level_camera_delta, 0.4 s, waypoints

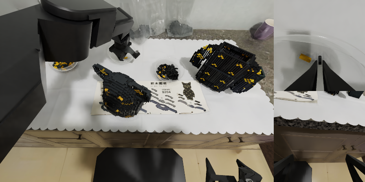R 311 503 -4, 13 52 85, 98 -17 -5, 99. L -83 487 487, -9 99 6, -54 0 -84, 9. Base. Camera 502, 1 87 50, 100 -1 0

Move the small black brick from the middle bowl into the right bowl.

R500500500501499499500 L504498498500501500492 B500500500
